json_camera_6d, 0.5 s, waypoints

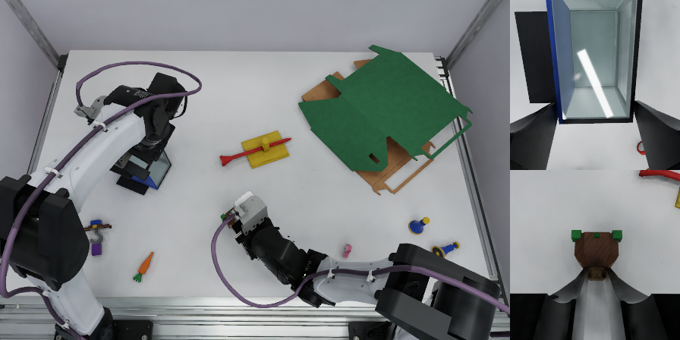R -28 126 830, -57 -44 69, 76 -59 26, 20. L -242 -31 837, -49 14 86, 39 -85 36, 77. Camera 860, 0 -42 -91
{"right": {"position": [-0.028, 0.126, 0.830], "rotation": [-0.299, -0.676, -0.673, 0.764, -0.593, 0.255], "gripper": 0.020}, "left": {"position": [-0.242, -0.031, 0.837], "rotation": [-0.781, -0.514, -0.355, 0.393, -0.846, 0.361], "gripper": 0.077}}

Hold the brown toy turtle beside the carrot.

{"right": {"position": [-0.003, 0.107, 0.796], "rotation": [-0.160, -0.865, -0.475, 0.868, -0.353, 0.349], "gripper": 0.000}, "left": {"position": [-0.241, -0.044, 0.809], "rotation": [-0.775, -0.524, -0.352, 0.402, -0.840, 0.365], "gripper": 0.036}}
